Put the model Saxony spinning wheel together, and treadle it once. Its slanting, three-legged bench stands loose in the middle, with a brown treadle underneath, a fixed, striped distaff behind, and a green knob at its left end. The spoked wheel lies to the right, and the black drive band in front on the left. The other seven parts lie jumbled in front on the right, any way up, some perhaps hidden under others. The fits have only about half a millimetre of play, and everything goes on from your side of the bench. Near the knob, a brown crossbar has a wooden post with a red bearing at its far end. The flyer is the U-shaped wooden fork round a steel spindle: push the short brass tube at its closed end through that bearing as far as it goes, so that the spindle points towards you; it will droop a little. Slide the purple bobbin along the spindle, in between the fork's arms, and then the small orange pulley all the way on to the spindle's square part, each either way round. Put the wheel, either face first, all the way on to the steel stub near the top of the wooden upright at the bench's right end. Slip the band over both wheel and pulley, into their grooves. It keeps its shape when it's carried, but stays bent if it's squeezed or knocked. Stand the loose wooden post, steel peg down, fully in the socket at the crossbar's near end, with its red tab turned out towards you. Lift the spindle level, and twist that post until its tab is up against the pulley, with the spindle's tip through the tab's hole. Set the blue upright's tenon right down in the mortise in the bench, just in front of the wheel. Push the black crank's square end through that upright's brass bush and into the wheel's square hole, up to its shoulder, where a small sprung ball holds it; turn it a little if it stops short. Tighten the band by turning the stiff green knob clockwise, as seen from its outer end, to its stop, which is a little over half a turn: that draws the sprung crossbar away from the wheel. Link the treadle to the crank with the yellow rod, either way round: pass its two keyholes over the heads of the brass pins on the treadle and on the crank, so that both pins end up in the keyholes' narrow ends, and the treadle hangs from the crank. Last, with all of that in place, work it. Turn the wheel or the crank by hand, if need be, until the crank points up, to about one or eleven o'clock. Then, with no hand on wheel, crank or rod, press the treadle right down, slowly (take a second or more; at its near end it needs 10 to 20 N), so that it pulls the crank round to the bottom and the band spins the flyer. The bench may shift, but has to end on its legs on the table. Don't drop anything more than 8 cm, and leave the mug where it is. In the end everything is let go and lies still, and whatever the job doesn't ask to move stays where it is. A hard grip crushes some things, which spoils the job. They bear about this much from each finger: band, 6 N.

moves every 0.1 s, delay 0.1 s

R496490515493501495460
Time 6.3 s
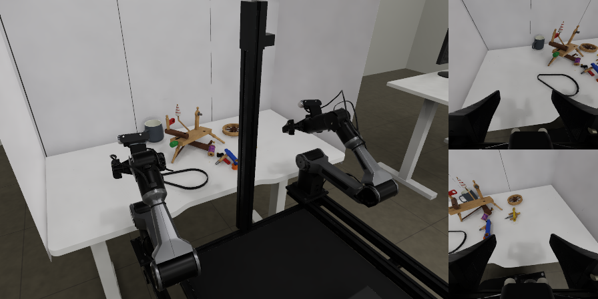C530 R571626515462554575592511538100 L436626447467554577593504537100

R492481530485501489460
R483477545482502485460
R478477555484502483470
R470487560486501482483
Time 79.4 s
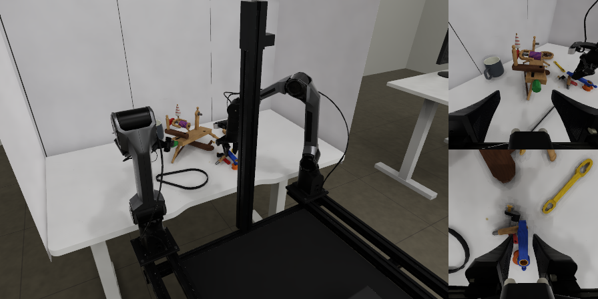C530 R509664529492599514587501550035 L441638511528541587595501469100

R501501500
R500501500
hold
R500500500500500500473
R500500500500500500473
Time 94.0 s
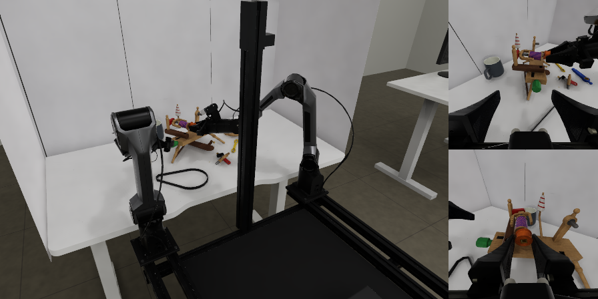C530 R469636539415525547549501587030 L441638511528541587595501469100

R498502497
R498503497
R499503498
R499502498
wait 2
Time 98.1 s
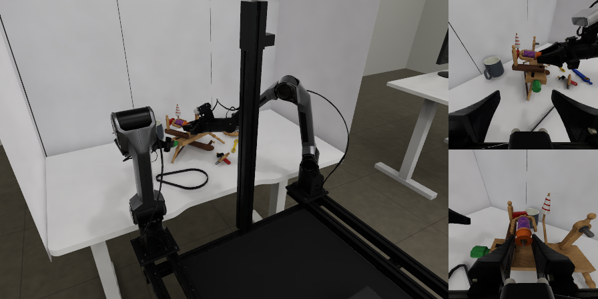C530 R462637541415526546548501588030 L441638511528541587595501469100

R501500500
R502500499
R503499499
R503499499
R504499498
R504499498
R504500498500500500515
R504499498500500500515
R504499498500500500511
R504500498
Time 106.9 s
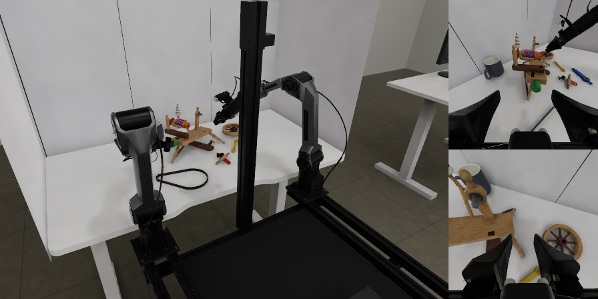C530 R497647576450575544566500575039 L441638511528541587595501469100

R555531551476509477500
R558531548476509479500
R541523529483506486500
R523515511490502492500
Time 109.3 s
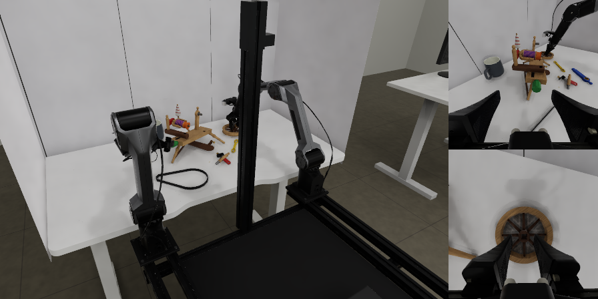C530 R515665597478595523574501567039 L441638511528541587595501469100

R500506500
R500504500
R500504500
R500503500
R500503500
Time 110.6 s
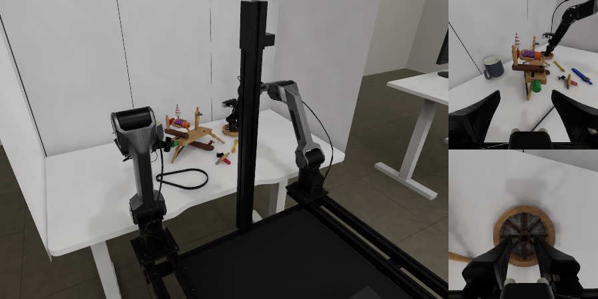C530 R515667597478595523574501567033 L441638511528541587595501469100

R500499500501500500483
R500498500500500500489
R500498500500500500489
R500498500500500500489
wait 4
R501490499
R502481497
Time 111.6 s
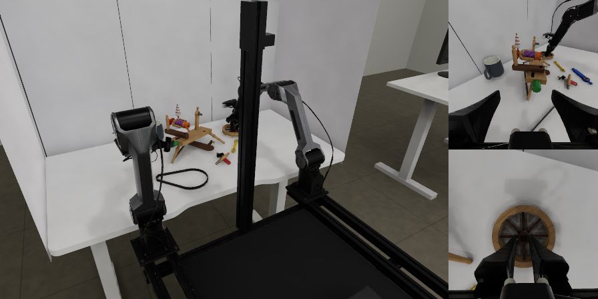C530 R515667596478595523575501567021 L441638511528541587595501469100

R498474494501506504490
R493469494503512509490
R488471490503519514490
R485475487502523517490
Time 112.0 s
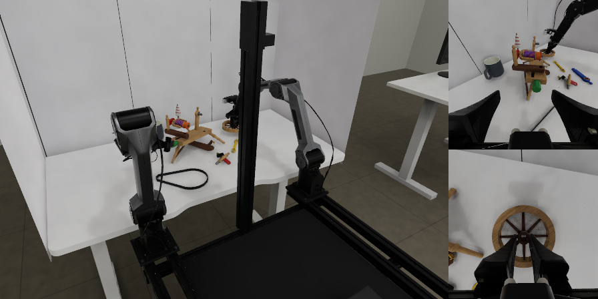C530 R514660594476594526579503561021 L441638511528541587595501469100

R482480484501527522490
R480481482500530526490
R479481481499532530490
R479481481498532532490
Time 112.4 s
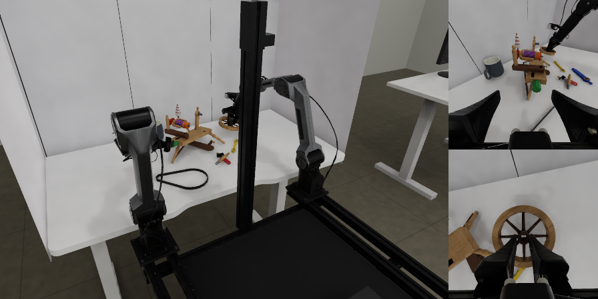C530 R510654588467588535591520535021 L441638511528541587595501469100

R479481481497531534490
R479480482497530535490
R480479482495528536490
R481478482495526537490
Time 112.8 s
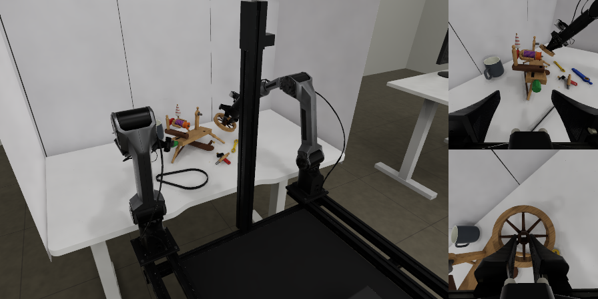C530 R503650581454575547586551502021 L441638511528541587595501469100

R482477481493525538490
R483477481492525540490
R483476480490523542490
R483476479489522545490
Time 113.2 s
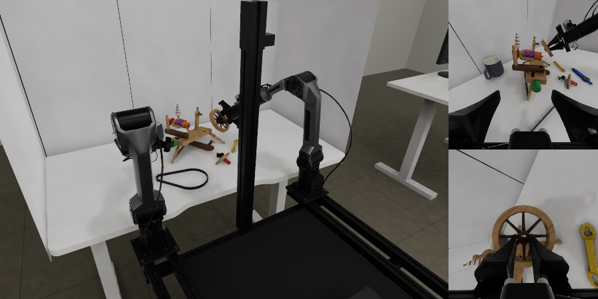C530 R497644574442559556556579475021 L441638511528541587595501469100

R482475477489518546490
R482474476489516546490
R484476479488513543490
R486478482489511540490
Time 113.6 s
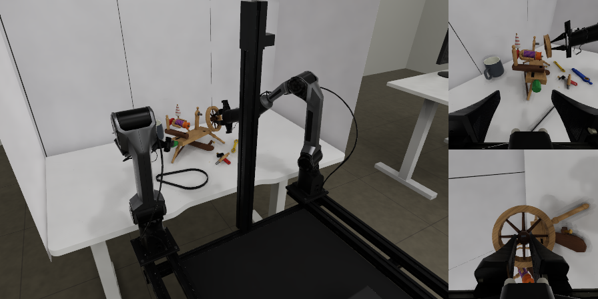C530 R491639566432537564508589456021 L441638511528541587595501469100

R485484491491508531490
R482491498494505523490
R488498503496503513490
R493499504499502507490
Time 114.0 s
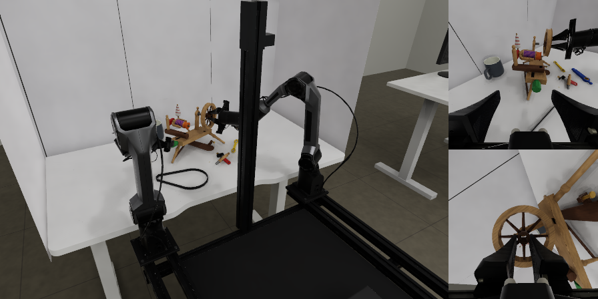C530 R486634562429522567476582448021 L441638511528541587595501469100

R497497504500502503490
R498496503
R498496503
R499497503
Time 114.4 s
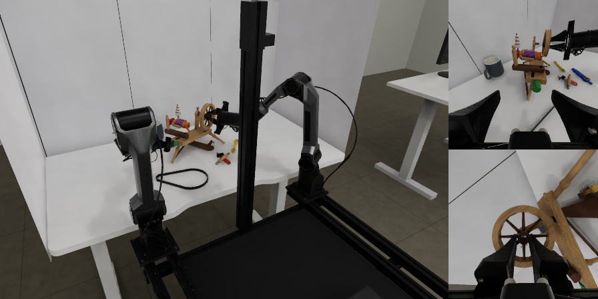C530 R485634562429520567473580447021 L441638511528541587595501469100

R499498503
R499499502
hold
hold
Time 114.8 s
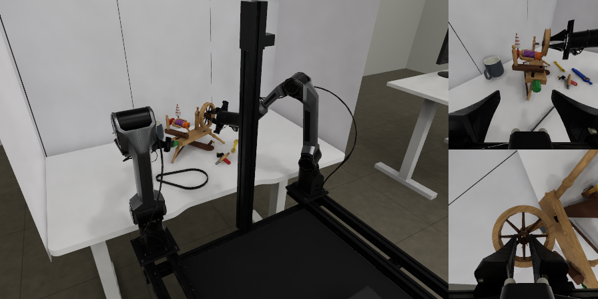C530 R485634563429519568472580447021 L441638511528541587595501469100

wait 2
R498501500
R495502501
R494502502
R493501502
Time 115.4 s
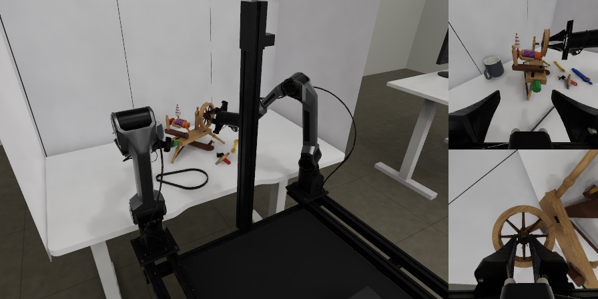C530 R484634563429519568472580448021 L441638511528541587595501469100

R496501501
R498501500
hold
hold
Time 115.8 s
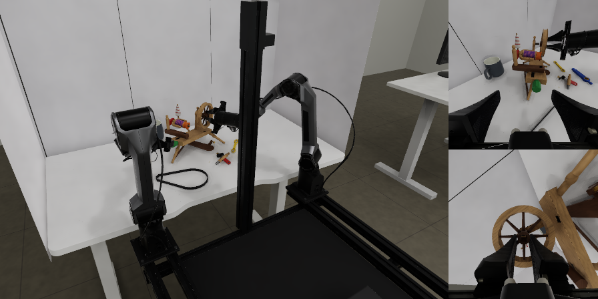C530 R482634563429519568472581448021 L441638511528541587595501469100

hold
R500500500
R500499500501500500490
hold
R499499501
hold
R499500501
R499500501
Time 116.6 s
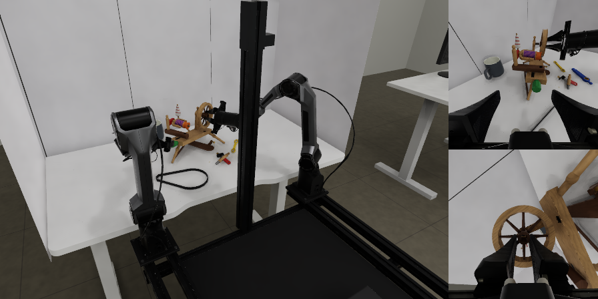C530 R482634563429519568472581448021 L441638511528541587595501469100

R498500501
R498499501
R498499501
R499499501
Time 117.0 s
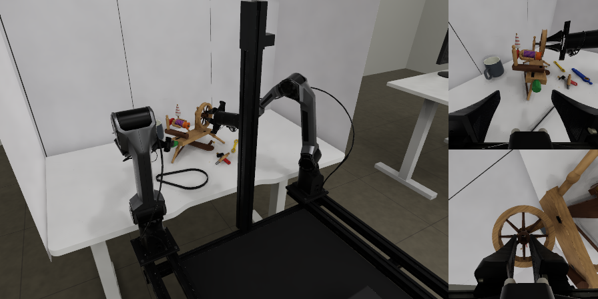C530 R482634564429519568472581448021 L441638511528541587595501469100

R499499501
R498500501
R498500501
R497500502
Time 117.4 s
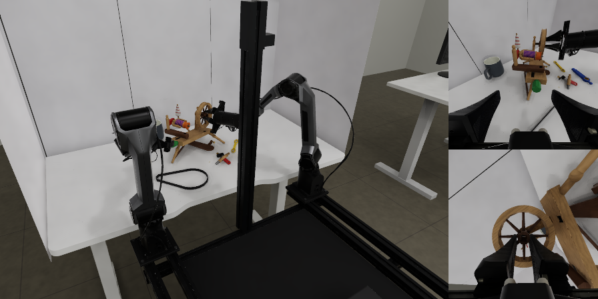C530 R481634564429518568471581449021 L441638511528541587595501469100

R497500503
R496500504
R496500504
R495500504
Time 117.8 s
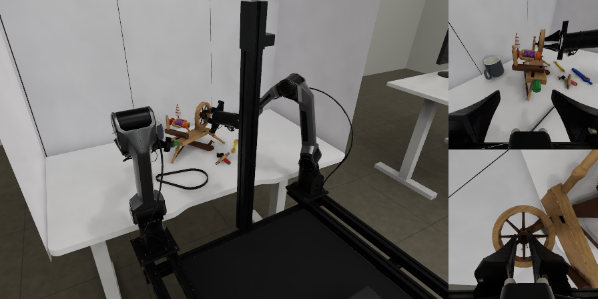C530 R480634565429518568471581449021 L441638511528541587595501469100

R496500504
R496500504
R496500503
R498500502
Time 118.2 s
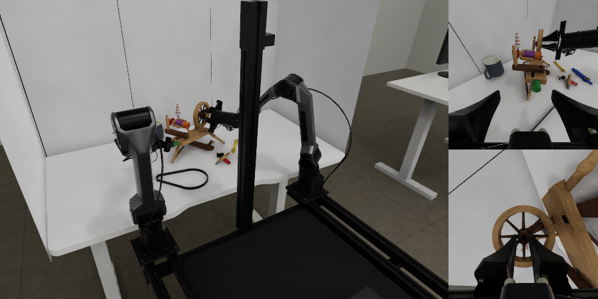C530 R478634566429518568471581449021 L441638511528541587595501469100

hold
hold
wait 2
R500500501499500500515
R499500501499500500515
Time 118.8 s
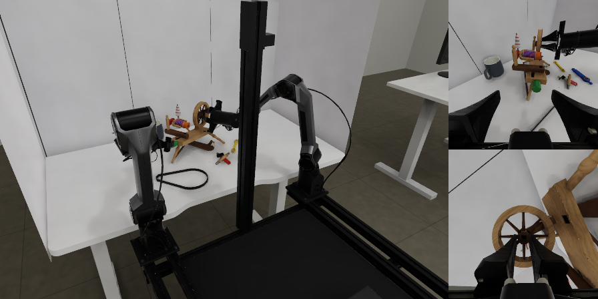C530 R478634566429518568471581449023 L441638511528541587595501469100

R499500500499499500511
R501502500
R502503500
R501502500
